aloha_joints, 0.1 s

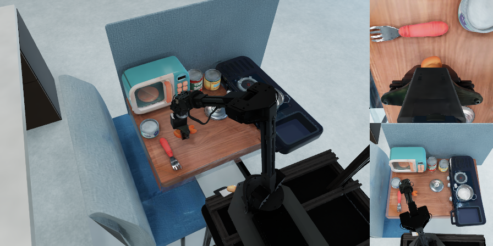R joints 23 15 21 1 51 -70, 295 127 46, 1 1 -100, 100 4 1, 29. Camera -198 291 752, 58 -20 -78, -34 -94 0
[0.402, 0.255, 0.365, 0.016, 0.889, -1.225, 0.57]

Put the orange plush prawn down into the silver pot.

[0.309, 0.188, 0.390, 0.020, 0.935, -1.308, 0.00]
